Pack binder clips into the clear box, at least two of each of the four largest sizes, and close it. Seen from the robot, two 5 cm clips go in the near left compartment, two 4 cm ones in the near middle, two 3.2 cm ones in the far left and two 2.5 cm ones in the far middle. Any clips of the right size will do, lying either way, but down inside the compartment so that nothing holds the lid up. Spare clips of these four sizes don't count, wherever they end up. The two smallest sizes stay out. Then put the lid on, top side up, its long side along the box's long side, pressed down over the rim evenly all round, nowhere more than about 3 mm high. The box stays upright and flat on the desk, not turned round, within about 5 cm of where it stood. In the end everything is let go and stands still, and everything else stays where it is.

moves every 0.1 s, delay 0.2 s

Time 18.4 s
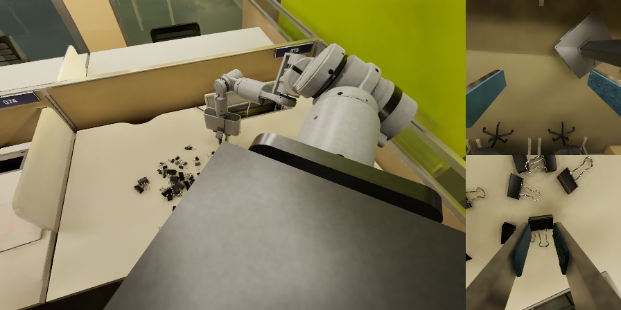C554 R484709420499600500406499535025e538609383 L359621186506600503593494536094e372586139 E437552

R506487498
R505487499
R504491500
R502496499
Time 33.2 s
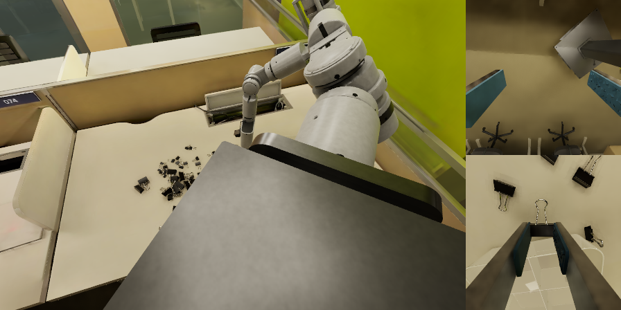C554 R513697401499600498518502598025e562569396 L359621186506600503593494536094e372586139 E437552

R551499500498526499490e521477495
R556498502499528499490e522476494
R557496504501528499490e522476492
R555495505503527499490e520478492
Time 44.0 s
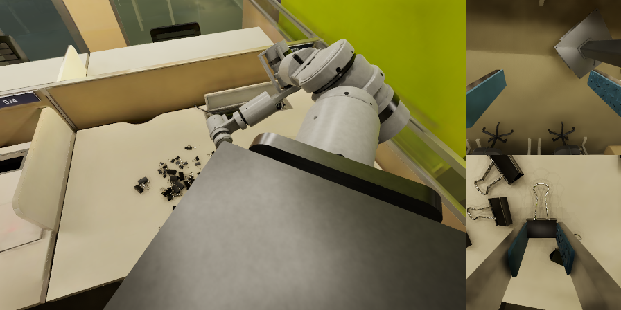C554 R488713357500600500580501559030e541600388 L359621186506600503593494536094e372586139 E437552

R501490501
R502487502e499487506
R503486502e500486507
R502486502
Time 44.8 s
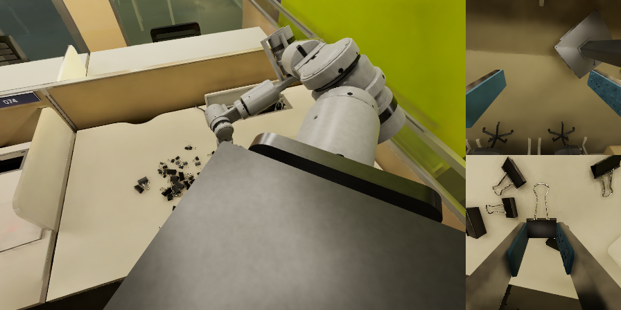C554 R489702358499600500581501559030e542593392 L359621186506600503593494536094e372586139 E437552

R503487502
R502489502
R501495501e497491503
Re496494502
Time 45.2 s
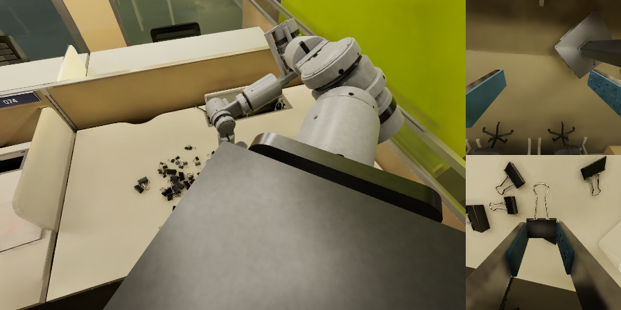C554 R491697359500600500580501559030e543590393 L359621186506600503593494536094e372586139 E437552

hold
hold
hold
R505500503499501499490e502496501
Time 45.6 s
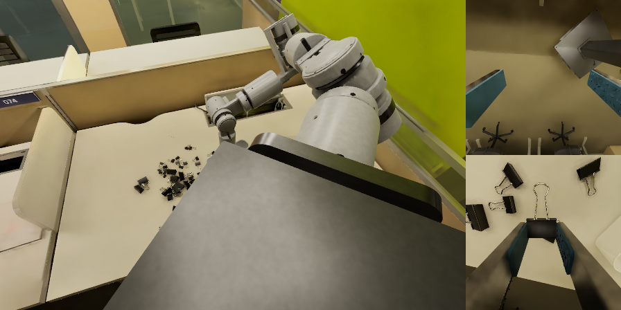C554 R492696359500600500580500559030e544587394 L359621186506600503593494536094e372586139 E437552

R519502512498504498490e510485505
R535504525498508496490e519472508
R548503537497513495490e527463508
R554500546498519497490e535457506
R556496553501523500490e540455501
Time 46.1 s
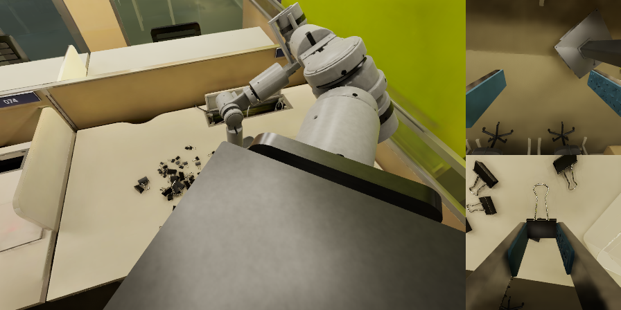C554 R502698366504600496586499551030e549579396 L359621186506600503593494536094e372586139 E437552

R555493555502524502490e541458497
R551492551504523503490e537466493
R540492542505519503490e529475492
R525495525503512502490e517486494
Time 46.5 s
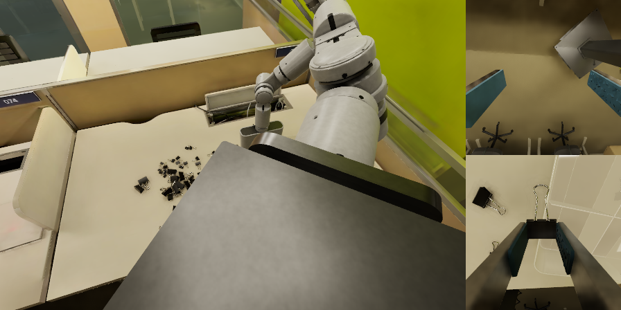C554 R526696388502600496598499520030e565562397 L359621186506600503593494536094e372586139 E437552

R509497510502505501490e507495498
R501499502
hold
hold
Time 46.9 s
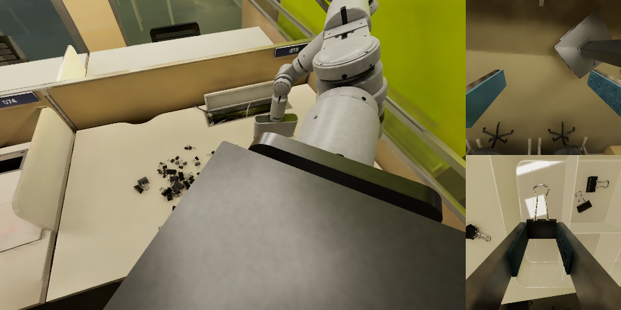C554 R536695398500600500600500505030e572556394 L359621186506600503593494536094e372586139 E437552

hold
R500506500
R499512499500499500490
R500513498
R500511498
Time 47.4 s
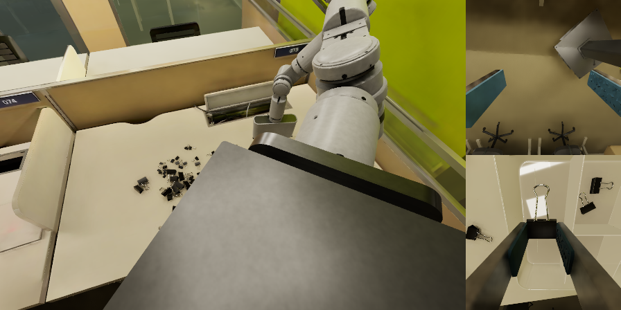C554 R535696398499600501600501506030e571557395 L359621186506600503593494536094e372586139 E437552

R500512499
R500513500
R500513499
R500514499
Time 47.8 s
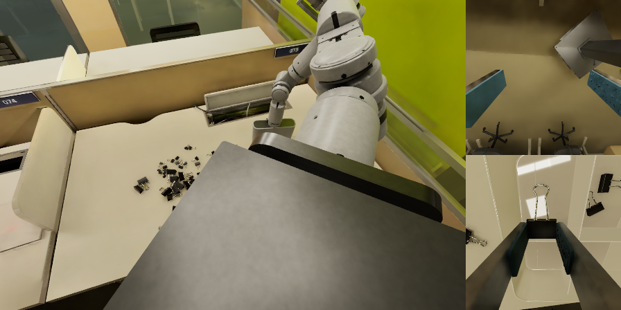C554 R535702398499600501600501507030e567560396 L359621186506600503593494536094e372586139 E437552

R501509500
R501509499
R500512500
R500513499
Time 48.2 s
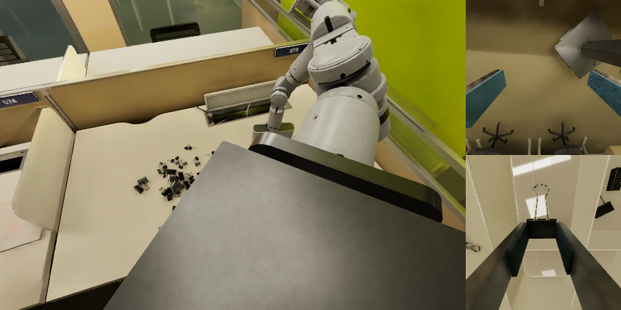C554 R535707398499600501600501506030e563564397 L359621186506600503593494536094e372586139 E437552

R500514499
R500509499
R501506499
R500506500
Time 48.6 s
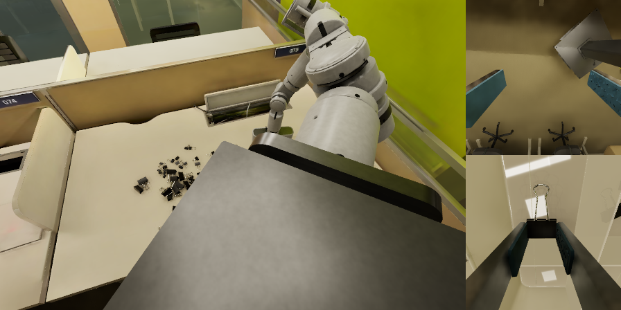C554 R535712398500600501600500506030e560567397 L359621186506600503593494536094e372586139 E437552

R500503500500499500514
R500501500500499500510
hold
hold
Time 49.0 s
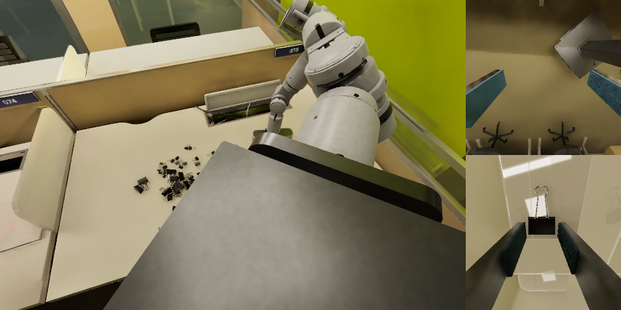C554 R535714398500600501600500507039e559569397 L359621186506600503593494536094e372586139 E437552

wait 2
R500493500
R500487500
R500486500
R501486501
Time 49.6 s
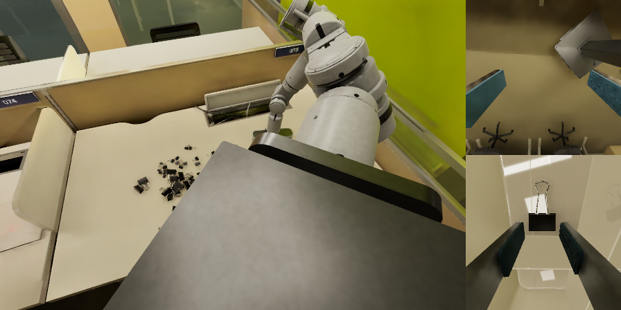C554 R535713397500600500600500508040e560568397 L359621186506600503593494536094e372586139 E437552

R500488501
R500487501
R500486501
R500486501
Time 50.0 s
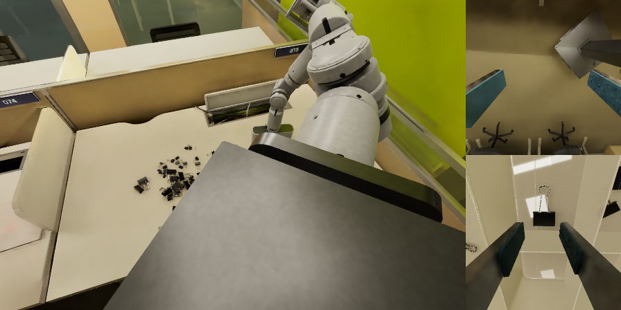C554 R535707397499600500600501508040e563564397 L359621186506600503593494536094e372586139 E437552

R500486500
R500487500
R498488500500500500512
R495488500500500500512
